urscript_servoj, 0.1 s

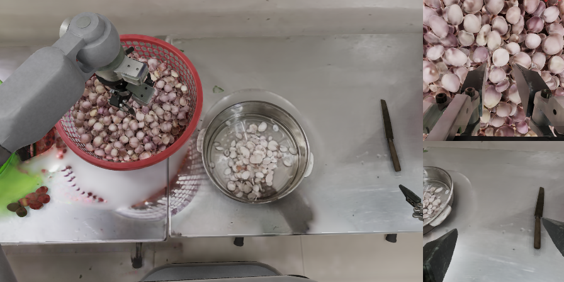R joints -109 65 86 113 22 -25 -60, 294 -456 211, 75 31 -59, 37 -93 -3, 88. L joints -1 -53 40 -79 15 9 85, 514 186 124, -4 -10 -99, -90 44 -1, 29. Camera 114 1 1040, 32 -1 -95, -2 -100 0
servoj([-1.8961, 1.1364, 1.5043, 1.9732, 0.3834, -0.4344, -1.0442]) # right
rq_move(0) # right
servoj([-0.0230, -0.9320, 0.6927, -1.3791, 0.2555, 0.1654, 1.4879]) # left
rq_move(172) # left

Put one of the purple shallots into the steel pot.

servoj([-0.0551, -0.9266, 0.7591, -1.3666, 0.2134, 0.1675, 1.4503]) # left
rq_move(174) # left
